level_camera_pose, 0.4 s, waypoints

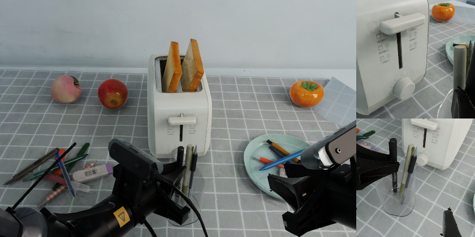R 156 330 247, -45 55 71, 84 -2 55, 27. L 8 412 320, 61 24 75, 78 -4 -62, 9. Camera 525, 2 67 74, 100 -3 0
R539582312455555571584498555027 L502603330561524575578496438009

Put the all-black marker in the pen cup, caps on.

R539582312455555571584498555028 L502603330561524575578496438028
